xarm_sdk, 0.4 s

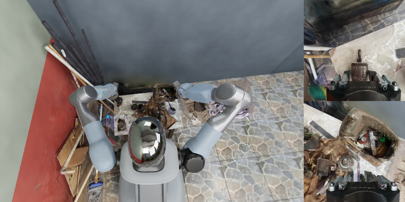R 505 -177 186, 29 21 -93, 57 -82 -1, 26. L 574 279 24, 16 -5 -99, -29 -96 0, 42. Camera -121 -19 1339, 47 0 -88, -1 -100 -1
right.set_servo_cartesian([504.7, -176.6, 186.1, -179.6, -20.8, 34.9])
right.set_gripper_position(214)
left.set_servo_cartesian([573.7, 278.5, 23.8, 180.0, -9.6, -16.6])
left.set_gripper_position(347)

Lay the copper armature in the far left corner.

right.set_servo_cartesian([504.8, -176.5, 186.1, -179.7, -20.8, 34.9])
left.set_servo_cartesian([574.1, 280.4, 24.1, 180.0, -9.7, -16.6])
left.set_gripper_position(476)
